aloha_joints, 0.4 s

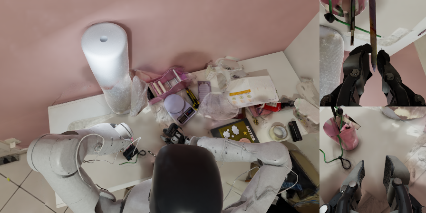R joints 10 -53 -44 -109 0 4 -16, 382 39 156, 33 86 -39, 90 -42 -16, 31. L joints 110 72 -103 -132 40 -34 -22, 311 291 227, 14 30 -94, -77 63 8, 8. Camera 66 53 1303, 38 1 -92, 8 -100 2
[1.920, 1.257, -1.806, -2.302, 0.696, -0.595, -0.375, 0.07, 0.171, -0.932, -0.768, -1.900, -0.005, 0.077, -0.288, 0.25]

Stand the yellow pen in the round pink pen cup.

[2.069, 1.706, -2.059, -2.141, 0.177, -0.493, -0.803, 0.00, 0.167, -0.917, -0.778, -1.886, -0.017, 0.058, -0.299, 0.26]
